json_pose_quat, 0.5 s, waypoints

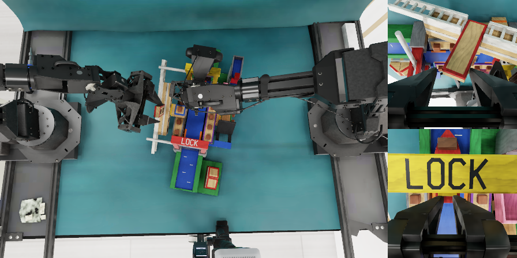R 98 -14 94, 39 -7 -92, -19 -98 -1, 11. L 22 108 154, -10 -50 -86, 98 -19 0, 43. Camera -164 7 800, 21 0 -98, -2 -100 0
{"right": {"position": [0.098, -0.014, 0.094], "rotation": [0.016, 0.974, -0.096, 0.203], "gripper": 0.011}, "left": {"position": [0.022, 0.108, 0.154], "rotation": [0.169, 0.742, 0.615, -0.206], "gripper": 0.043}}

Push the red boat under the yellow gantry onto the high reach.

{"right": {"position": [0.109, -0.018, 0.094], "rotation": [0.022, 0.965, -0.095, 0.244], "gripper": 0.009}, "left": {"rotation": [0.169, 0.743, 0.614, -0.206], "gripper": 0.045}}
